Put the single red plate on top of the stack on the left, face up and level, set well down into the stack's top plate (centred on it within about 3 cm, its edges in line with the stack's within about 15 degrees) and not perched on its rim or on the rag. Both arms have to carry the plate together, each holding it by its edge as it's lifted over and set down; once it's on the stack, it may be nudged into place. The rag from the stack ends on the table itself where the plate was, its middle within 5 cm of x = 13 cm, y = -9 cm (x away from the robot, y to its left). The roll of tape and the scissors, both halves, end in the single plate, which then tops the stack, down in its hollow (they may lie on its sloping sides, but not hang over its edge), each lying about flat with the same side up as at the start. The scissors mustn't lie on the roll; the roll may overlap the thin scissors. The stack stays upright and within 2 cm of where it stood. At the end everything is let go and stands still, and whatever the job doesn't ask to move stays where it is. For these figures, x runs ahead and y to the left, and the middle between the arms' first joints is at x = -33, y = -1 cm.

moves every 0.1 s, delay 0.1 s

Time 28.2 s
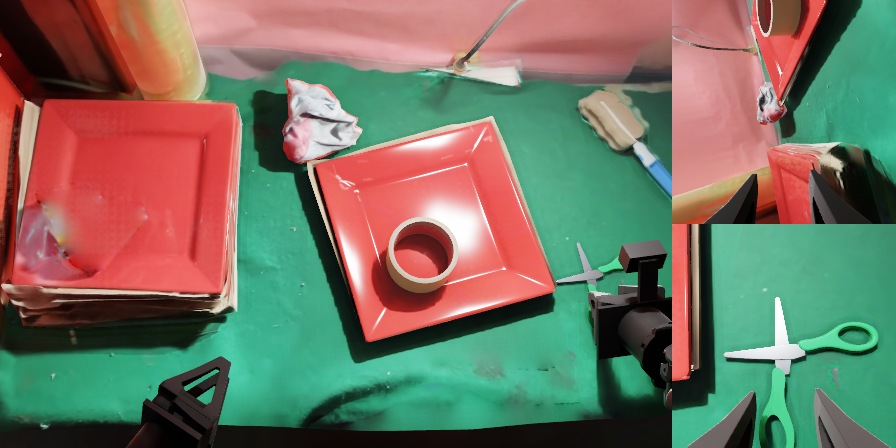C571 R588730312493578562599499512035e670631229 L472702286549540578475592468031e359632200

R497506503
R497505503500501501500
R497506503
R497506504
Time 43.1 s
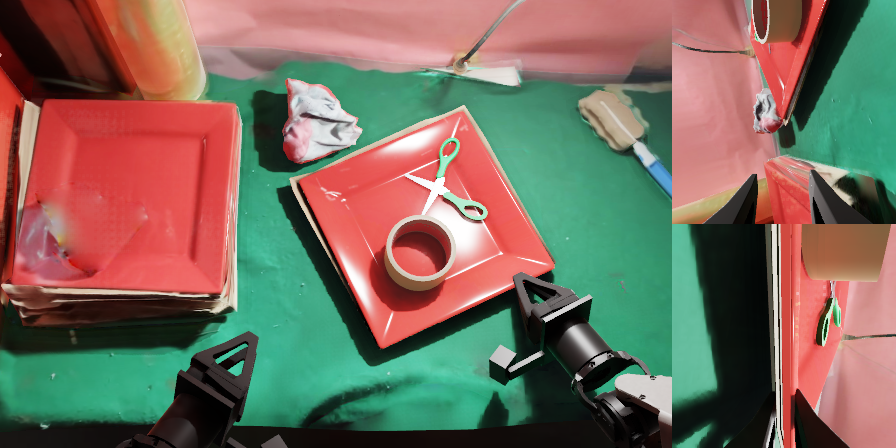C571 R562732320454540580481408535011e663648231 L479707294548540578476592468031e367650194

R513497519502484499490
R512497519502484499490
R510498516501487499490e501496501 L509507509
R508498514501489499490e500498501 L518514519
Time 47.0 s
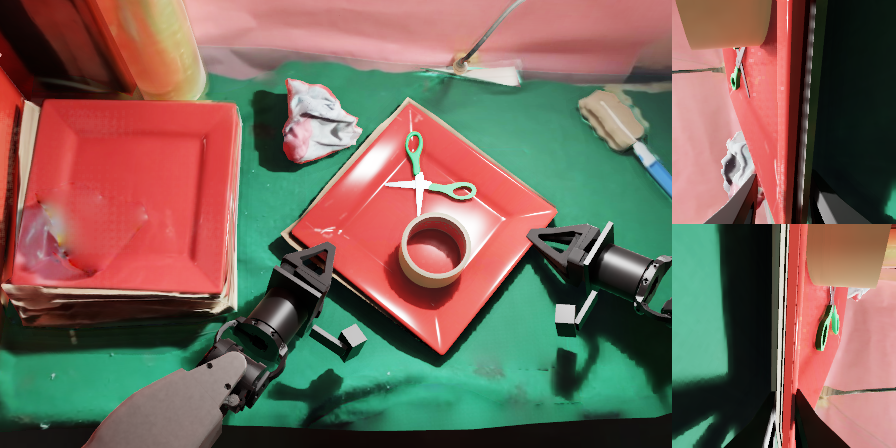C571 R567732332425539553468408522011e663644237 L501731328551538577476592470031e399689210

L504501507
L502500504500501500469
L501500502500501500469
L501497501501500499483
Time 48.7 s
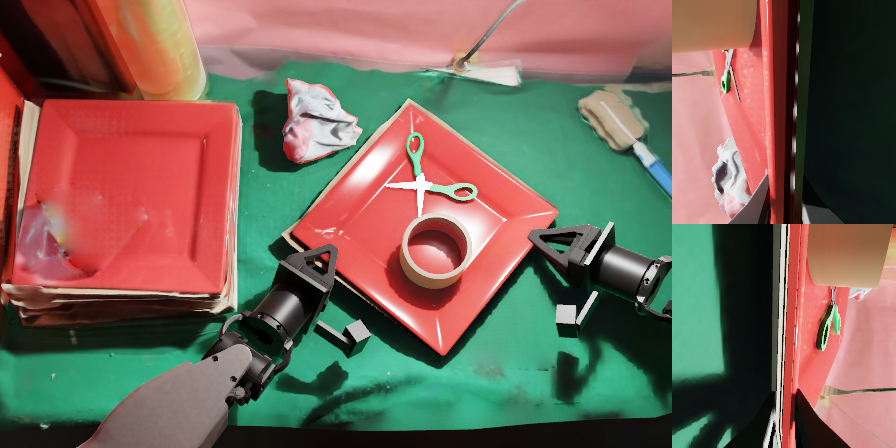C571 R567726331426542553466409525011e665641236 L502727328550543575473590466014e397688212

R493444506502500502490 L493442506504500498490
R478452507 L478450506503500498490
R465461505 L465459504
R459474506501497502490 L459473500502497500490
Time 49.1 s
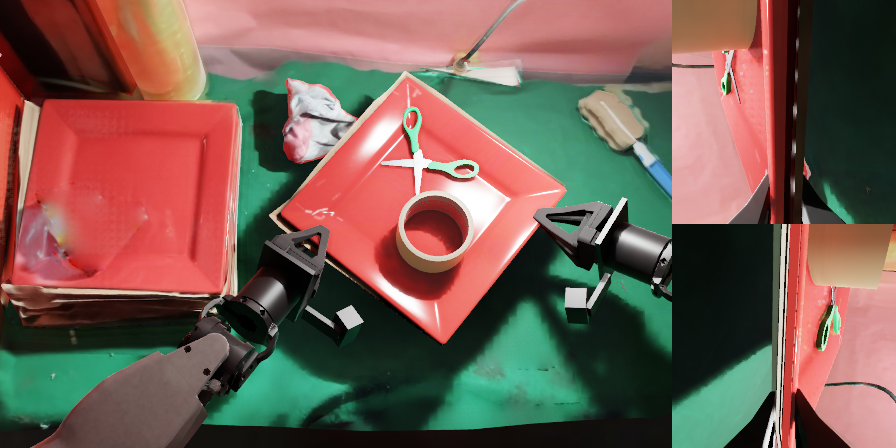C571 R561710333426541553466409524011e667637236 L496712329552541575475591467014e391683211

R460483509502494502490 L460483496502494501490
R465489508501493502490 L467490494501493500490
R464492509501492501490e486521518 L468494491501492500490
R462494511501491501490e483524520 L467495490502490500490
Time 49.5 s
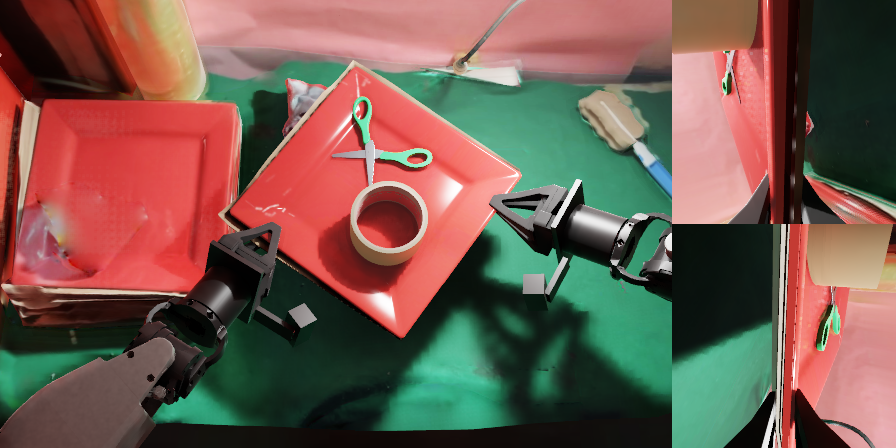C571 R547706335422541547465409521011e663642243 L482708327545541579477591466014e381673207

R461496510501490502490 L465497489502490500490
R460499509500490502490 L466500487500490500490
R460496511500490501490 L467497488501490500490
R459493512501490502490 L467495490502489500490
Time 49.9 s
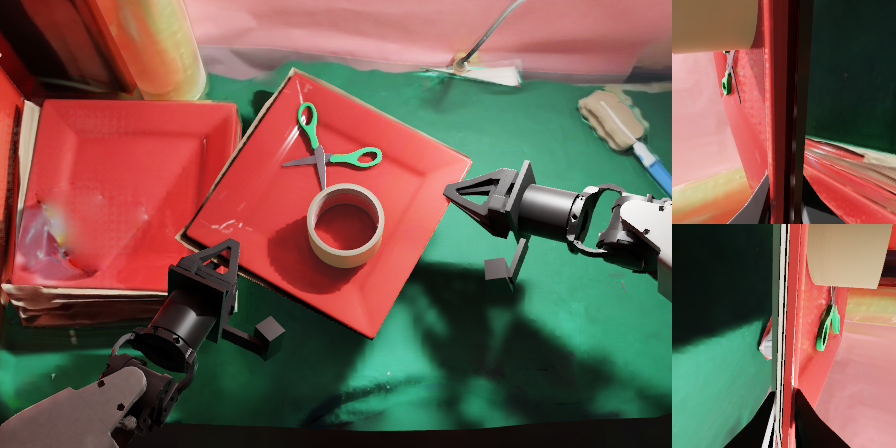C571 R533707339416541536463409516011e656649251 L470709322534542584482591462014e377667200

R474494509502494502490 L479495495502493500490e495491486
R474495507501493502490 L480496494501494500490
R469496508500492501490 L476496492501492500490
R460494510500490501490 L470495491502489500490
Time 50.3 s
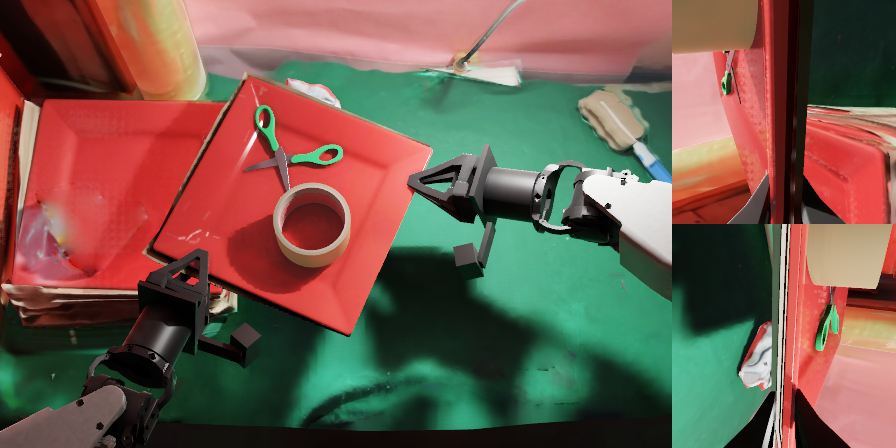C571 R520707343412540526461409511011e648655260 L460709318525542587487591460014e374661194

R470494508501493502490e480514517 L477496495502493501490
R472495508501494502490e479514516 L478495495502493501490
R468496508500493502490 L476495494502493501490
R461496508500490501490 L471496492502490501490
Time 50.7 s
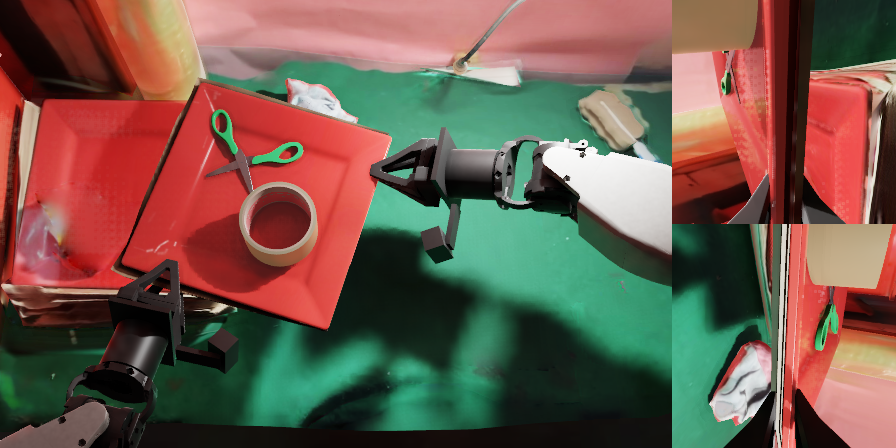C571 R511707345410540519461408508011e641659267 L453709316517542589490591459014e372658190

R469494507500493501490 L478496494502493501490
R471493509501494501490 L479494498502494501490e503497484
R468494510500493502490 L476494499502494501490e504498483
R461495511500491502490 L472496497502492501490
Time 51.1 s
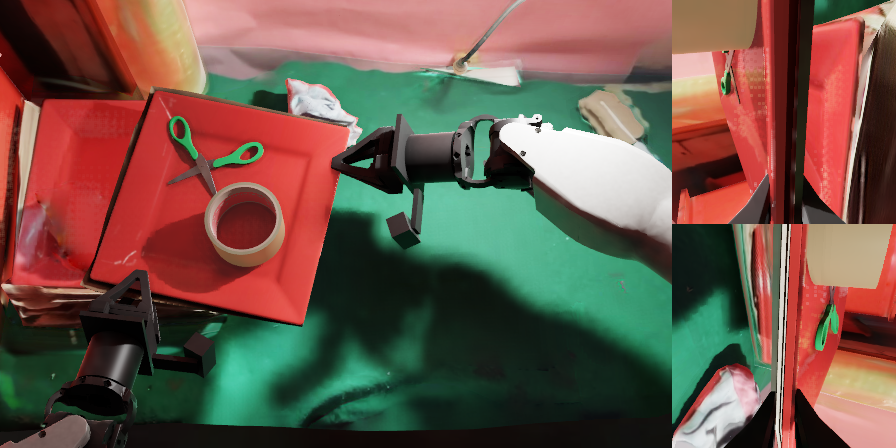C571 R497707349409540509460408504011e630662276 L443708314507542590494591458014e372655184

R470495508500494501490 L479498497502493501490
R471494509500495501490 L479497501502495501490
R468494511500494502490 L476495504502495501490
R461493514501493502490 L470495506502494501490e505500487
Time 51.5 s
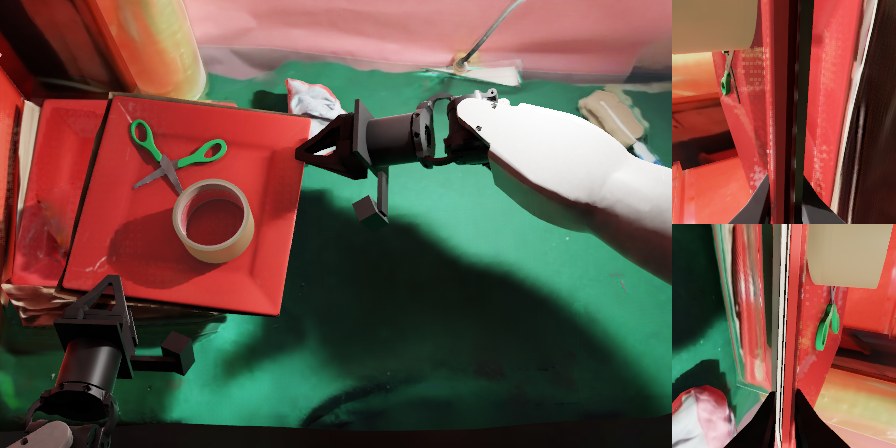C571 R486708353408540502460408501011e619664283 L434708314501542591497591458014e373654180

R469492510501495502490 L477495505502495501490e507503488
R471493510500496501490 L478497504502495501490
R468495511499495501490 L476498504502495501490
R462495512500494502490 L471497506502494501490
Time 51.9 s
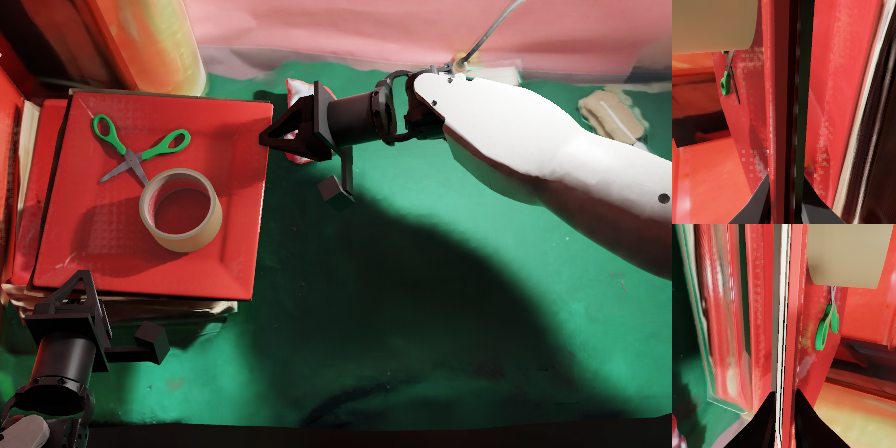C571 R477708357408540498460408499011e609665289 L427709315496543590499590457014e374654177

R469492510501495502490 L476495506502495502490
R478498508500497501490 L482501505502497501490
R482504505499497502490e481493513 L487506504502498501490e511511491
R484506503499497502490e483492512 L487508503502498501490e513513491
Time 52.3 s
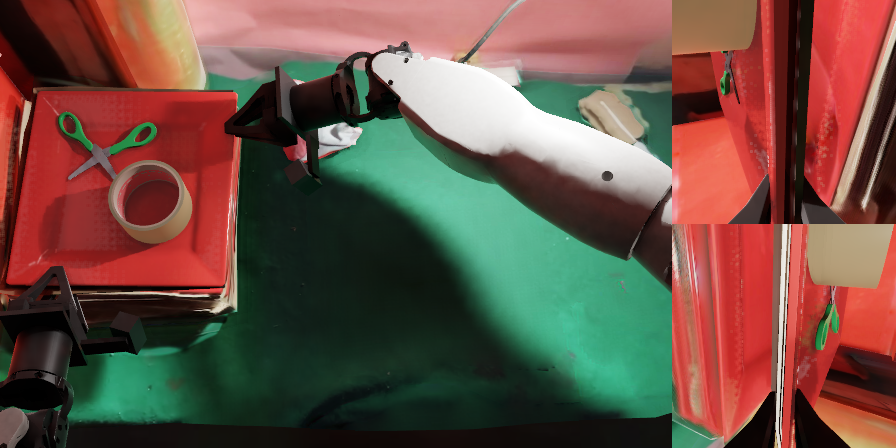C571 R468710361408540494460408496011e598664294 L420711316491542590500591458014e376655176

R490502504 L491507503502498501490
R494500504 L495503505503499501490
R496501502 L497502505
R497502500e498494505 L497503504
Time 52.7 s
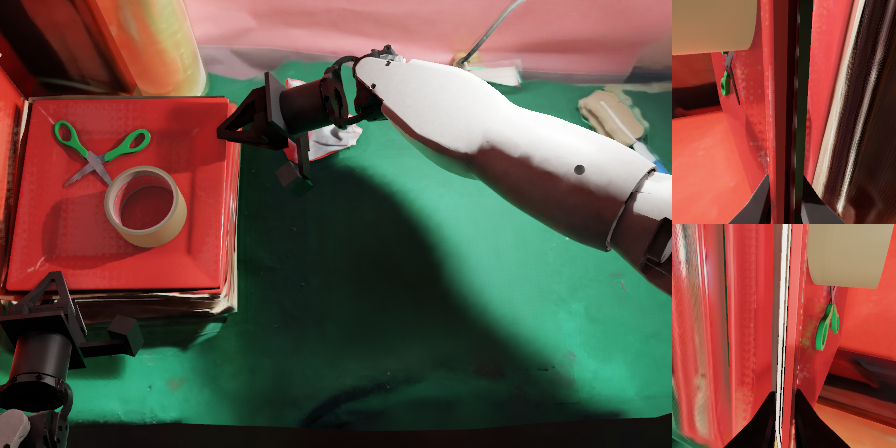C571 R466714361409540493460409495011e594663297 L419715316491542590501591458014e379658174

R497502499e499492506 L497503503
R498500502 L497503503
R497500500 L496503502
R497499498500500501515 L496501501500499501514
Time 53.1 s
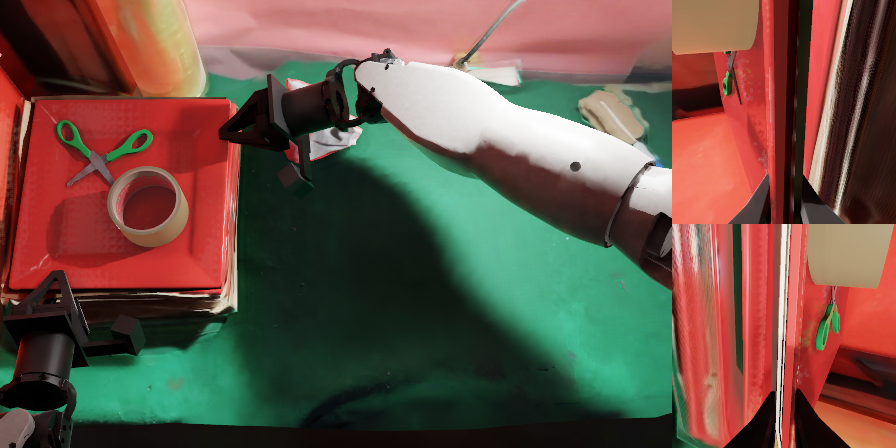C571 R466715362408539493461408495011e594662298 L419716317490540591500592460014e379660174

R497498497499500501515 L497498500500499500512
R498498498499500501513e500493505 L497499500500499500511e503502497
R497497498e500493505 L497503498
R499496500 L497504498
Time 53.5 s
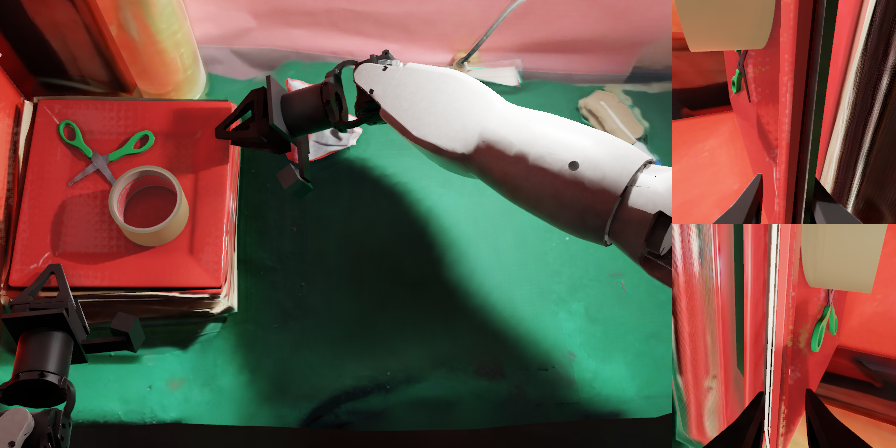C571 R466715362409540493460408494025e594661298 L419715318490539592500592461025e380660174

R499497500 L497504498
R499499498 L497504498
R498498498 L497504498
R498498499 L497504498
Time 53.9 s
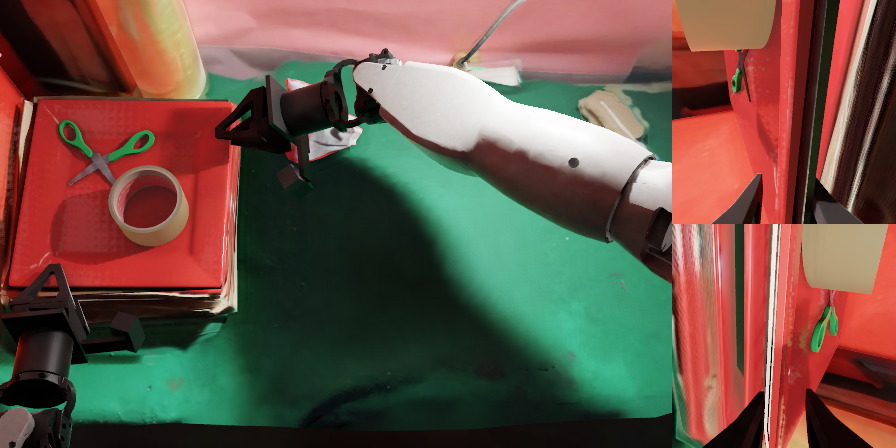C571 R466715362409540493460408495025e594660299 L419715318490539592501592461025e380660174

R498499499 L498503499
L499502499
hold
R509495499 L499498491
R519491499 L499494484
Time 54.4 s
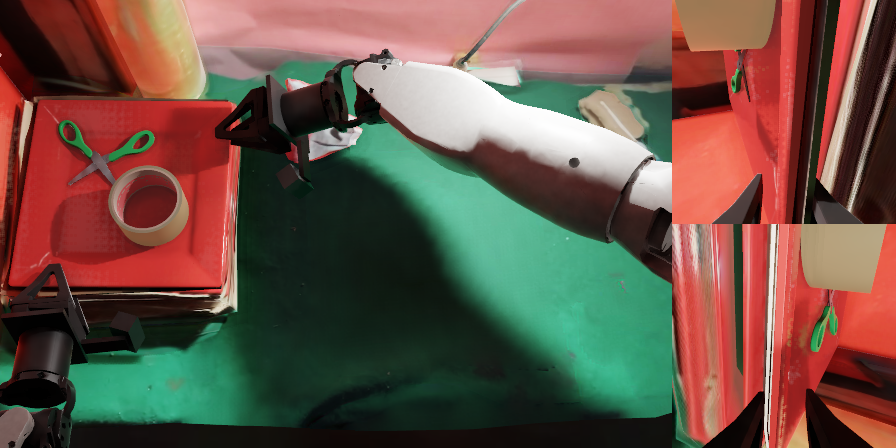C571 R466715361409540493461408495025e596659298 L418715318490540591501592460025e380659172

R525488500 L499492479
R529488505 L504493477
R525491507497505499500 L504493474
R521496505493509498500 L503493470
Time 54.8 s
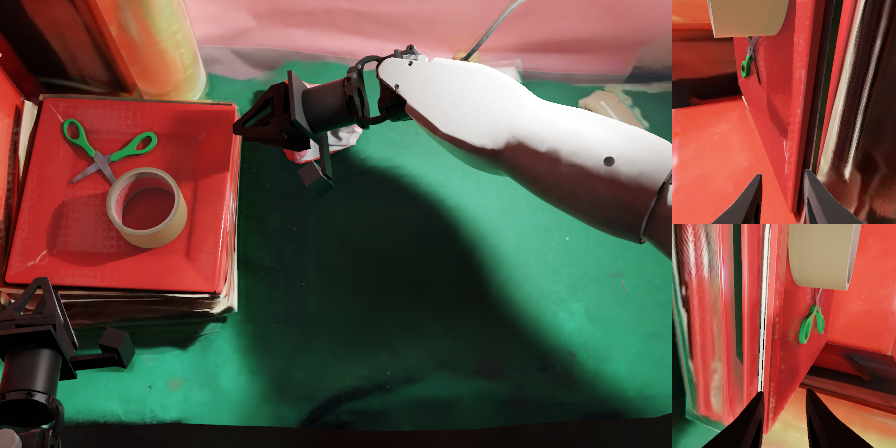C571 R474709361407537493463407498025e603658297 L417710310489538592500593462026e381655166

R517500504490512498505 L503492468e514486464
R515502504488513499505 L503492468e545506445
R514505503487514499506e515500492 L504498478
R514505503488514498500e515500492 L503502486e538516469
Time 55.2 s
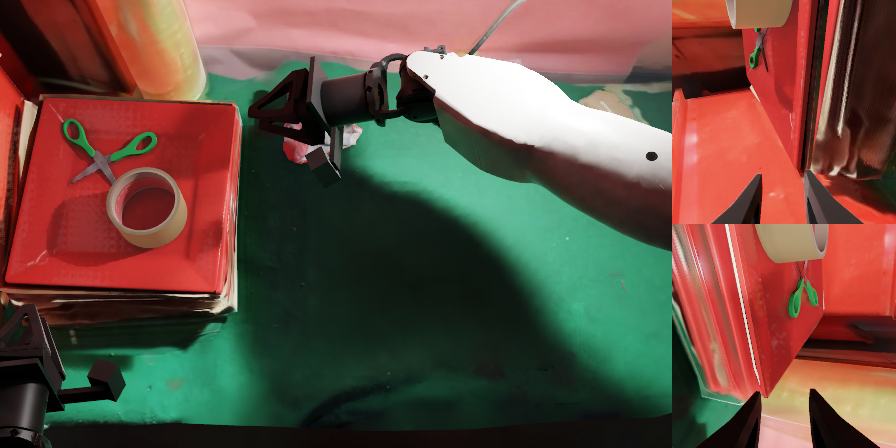C571 R478706364407536505466408521031e609657294 L417706301489538592499592461026e387652154

R514503504488513498506 L502501494e528514482
R514502504488514498500 L501502498
R514504504488514498506 L502501500
R513505502487514498500 L502500501e516511494
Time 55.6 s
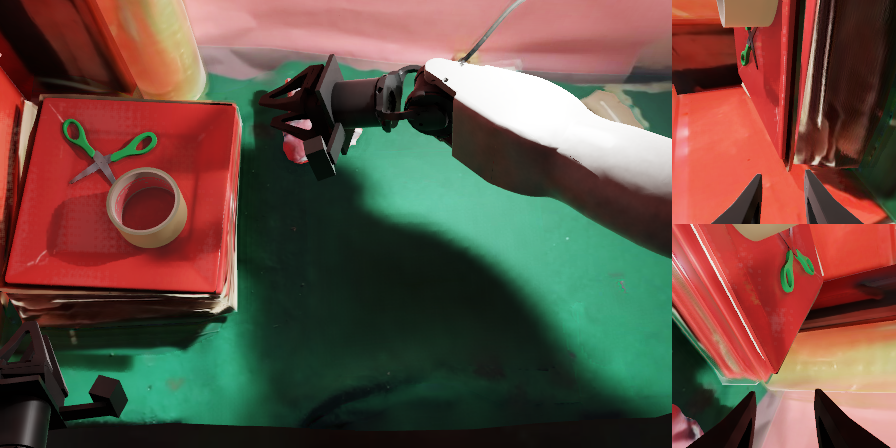C571 R483705366410539518472415545038e615658291 L417707299489539591500592460026e397657147

R513505503487514499505 L503500501e522514491
R513505503487514499500
R513506502487513498506
R513506502487513498505 Le520512493
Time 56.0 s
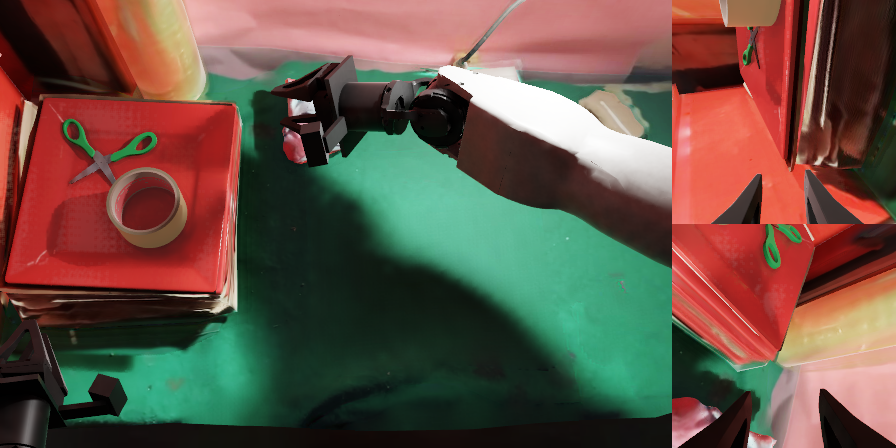C571 R486705367414543527482424563043e617660288 L417706299488539591501592461026e402660145

R512506502488514499508 Le527516491
R511507502487514499506e503511489
R511509500487513499510
R511510500487513499507 Le522512495
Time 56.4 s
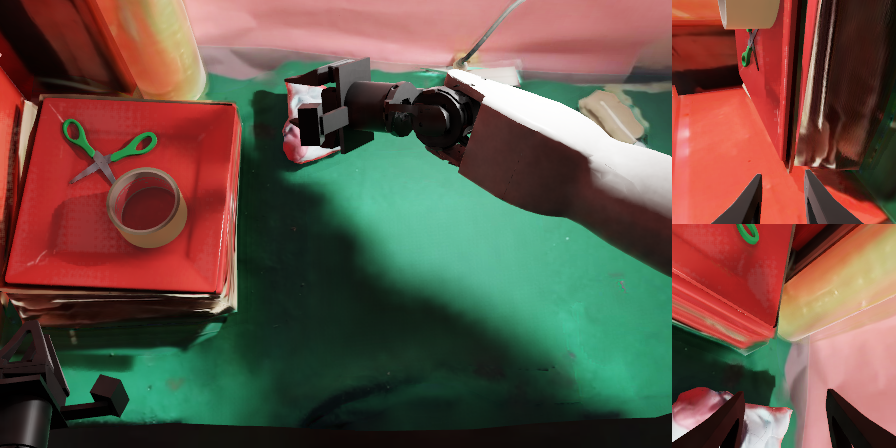C571 R490705369421549537499438579054e619662285 L418707299489539591500592460026e408664143

R511509500487513498510 Le528515493
R510509500486514499507
R510507502487514499509 L500502499
R509508502487514499506 Le523511496
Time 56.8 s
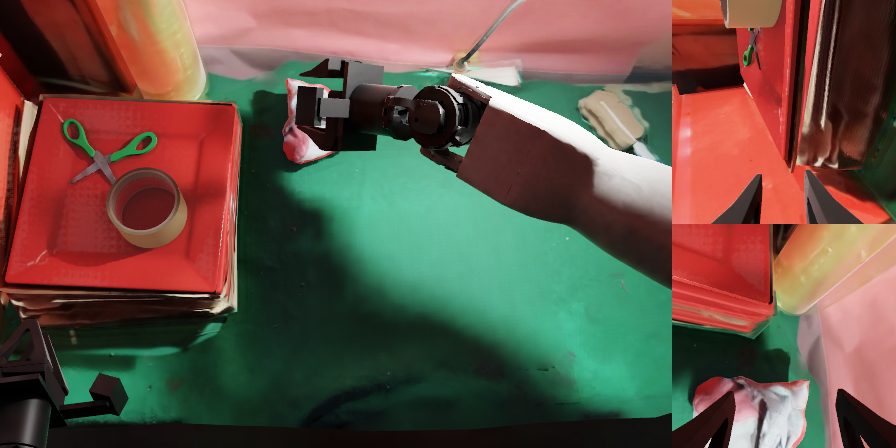C571 R494707371430557543516454587065e619665283 L418707299489539591500592461026e414667142

R508509500487513499509 Le529515495
R507508499487513500507
R506508499487513500510
R506509499487513500507 Le522510498
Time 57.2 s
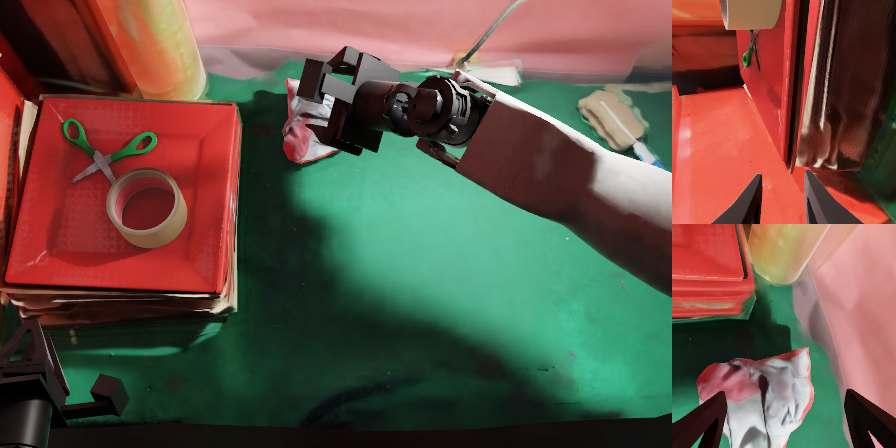C571 R498709372439565546535471589076e617669281 L418707299489539591500592461026e419670141

R505509499488512500509 Le528513497
R504509499488511500507
R502508498491508500500
R502507499491508500507 Le522510499
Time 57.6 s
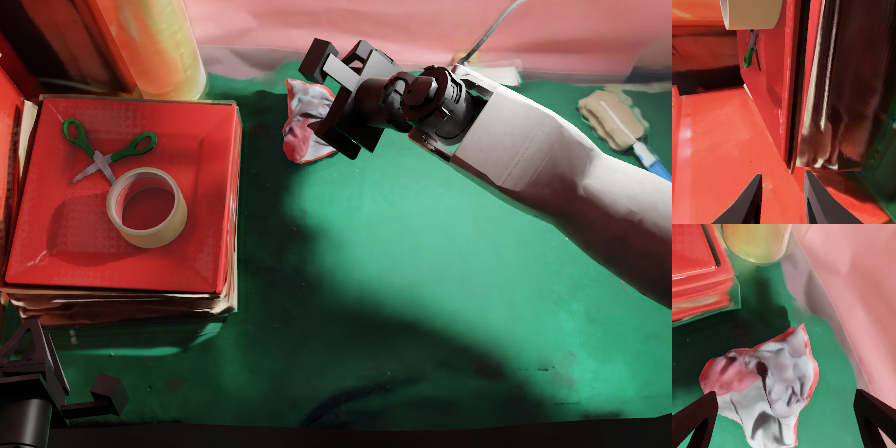C571 R499710373444570545547482586084e614672279 L417706299489539591501592461026e425672141

R505508500490510499506 Le528513499
R505507500492508499500
R500506497496503500500
R499505498e501497503 Le510504500
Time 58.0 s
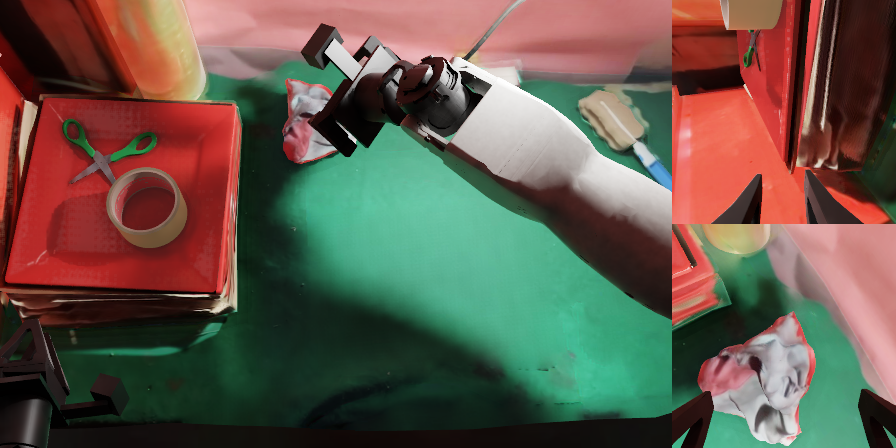C571 R501711373449574544557490582089e611675279 L418706299489539591501592461026e429674141

R500504499e503495503 Le511504500
R502503499
R503499503
R503501502
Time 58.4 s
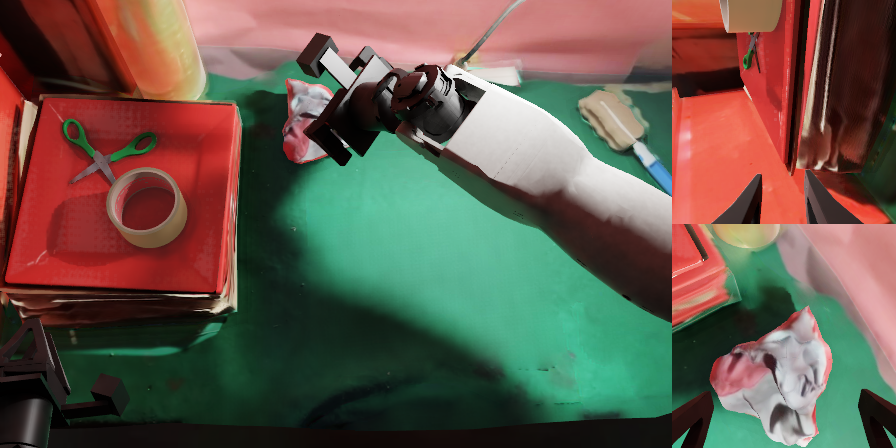C571 R500712372449575543557491582089e611675279 L418706299489539591501592461026e431675141

R500503499
R499502499
R500501499
hold
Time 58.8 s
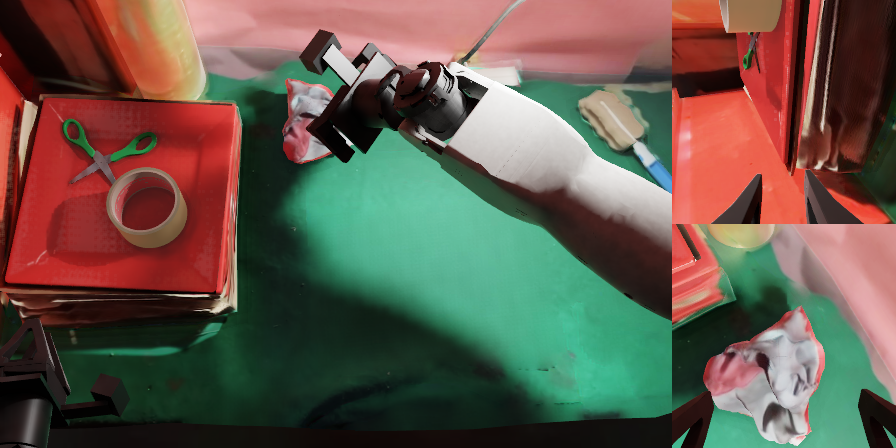C571 R501713372449575543556491582089e611674279 L418706299489539591501592461026e431675141

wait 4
R491507503500497500500
R484514507500495500500
R484519510500497499500
R483517508
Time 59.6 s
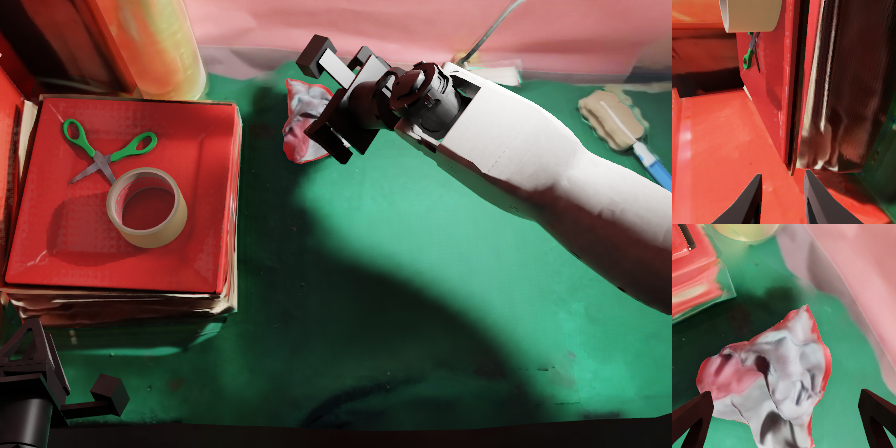C571 R498718375449576541553491584089e609674281 L418706299489539591501592461026e431675141

R489511504e493494510
R491511501e496494509
R495509506
R498510509
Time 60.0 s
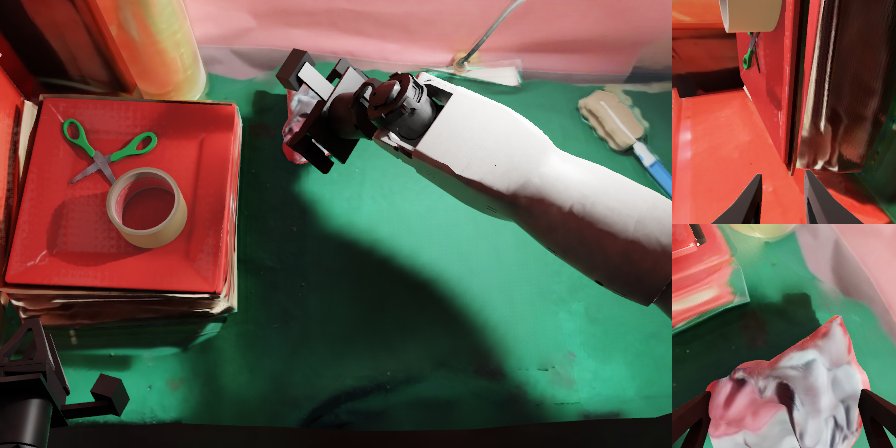C571 R494724375447575539552492585089e605673284 L418706299489539591501592461026e431675141

R497507504
R494506501
R494507500
R494508500e497496505
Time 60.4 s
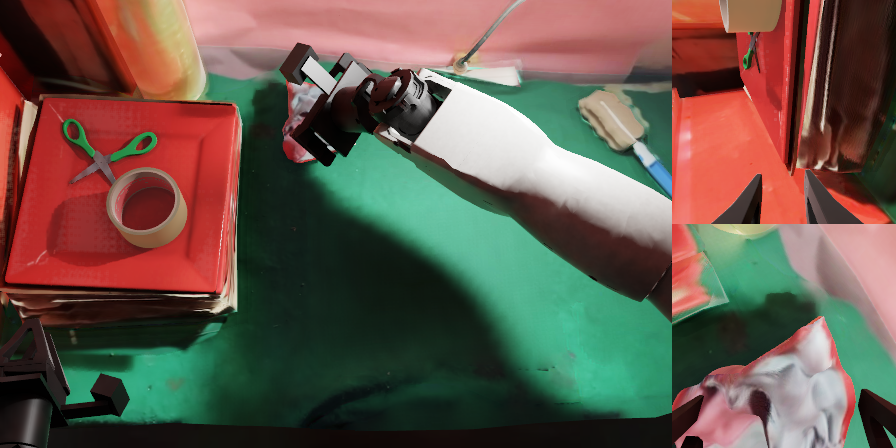C571 R493727376448575540552491585089e604673285 L418706299489539591501592461026e431675141

R495508501e498495506
R497506503
R497503505
R496502502
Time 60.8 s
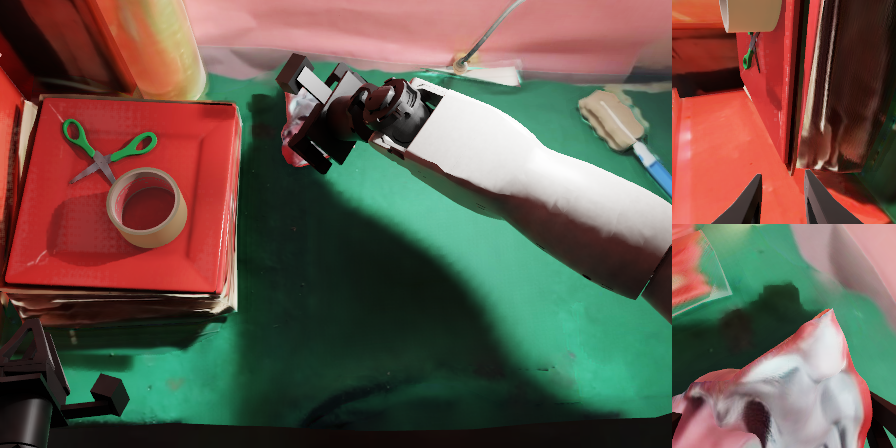C571 R492730377448576540552492585089e603672286 L418706299489539591501592461026e431675141

R496501500500499500495
R497500500500499500495
R498499501500500500492
R498499501500500500492
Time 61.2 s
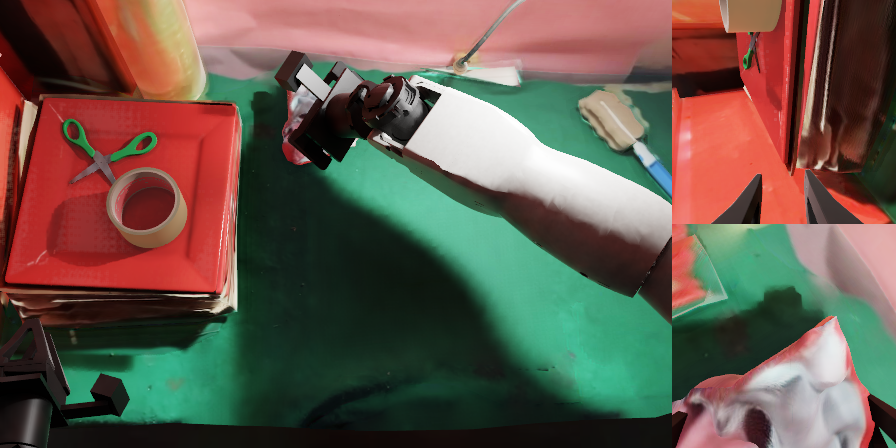C571 R492730377448575540552491585081e602672286 L418706299489539591501592461026e431675141

R498499500500500500492
R499500500500500500492
R499500500500500500492
R500500500500500500492
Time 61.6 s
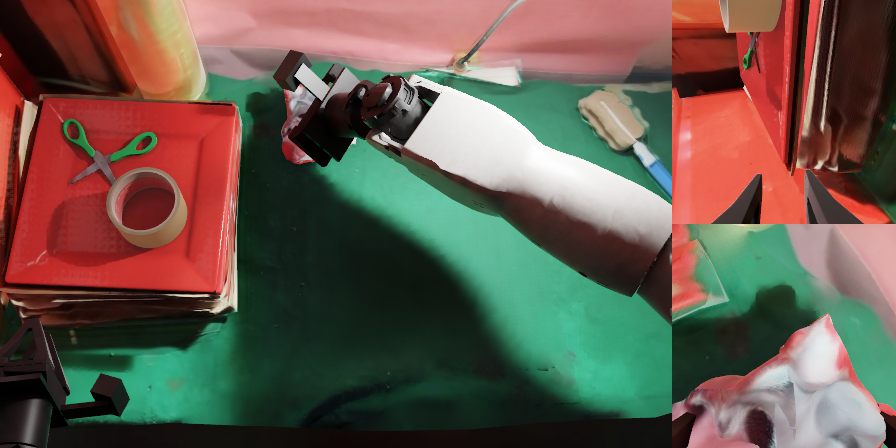C571 R492730377448575540552491585075e602672286 L418706299489539591501592461026e431675141

R500500500500500500495
R500501500500500500495
R500501500500500500506
hold
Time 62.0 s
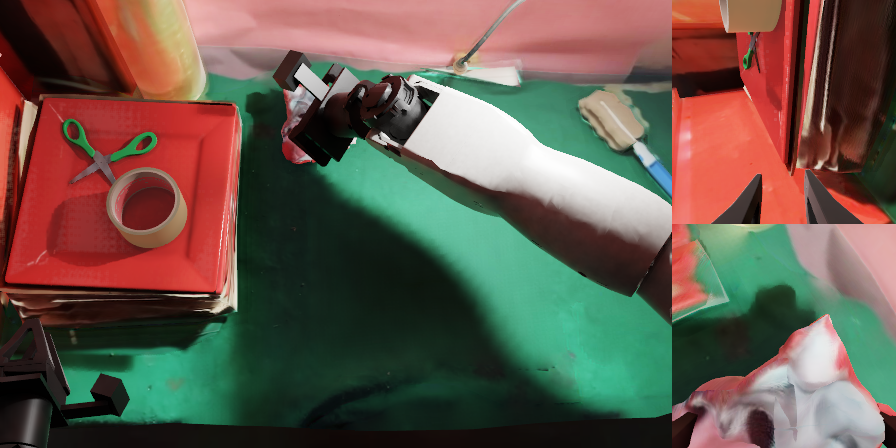C571 R492730377448575540552491585075e603672286 L418706299489539591501592461026e431675141

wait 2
R505485493
R510469487
R518474478
R528488477
R527500476
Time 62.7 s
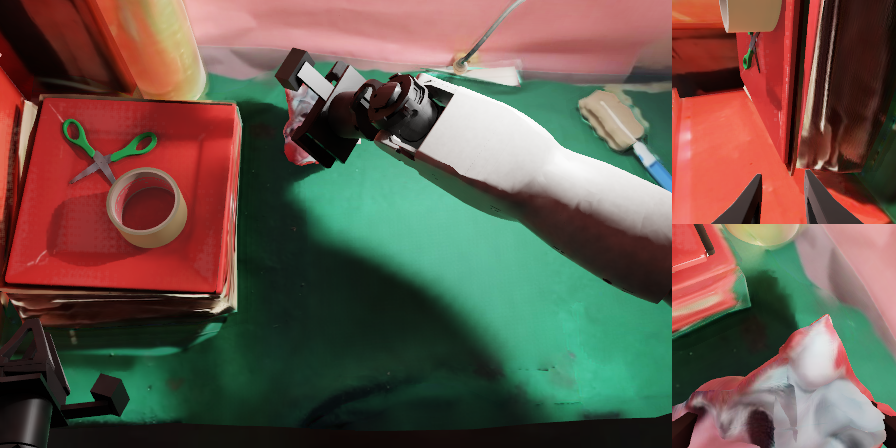C571 R495718371446573541551490585075e610671283 L418706299489539591501592461026e431675141

R527507471
R525505469e532493483
R523502470e532490484
R526501472
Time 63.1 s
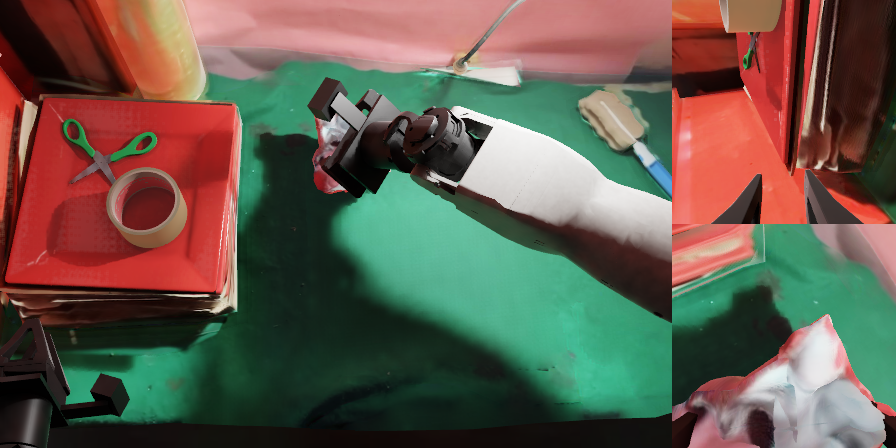C571 R504724357447576538551493586075e622670276 L418706299489539591501592461026e431675141

R527496475
R524498474
R525501473
R525503470
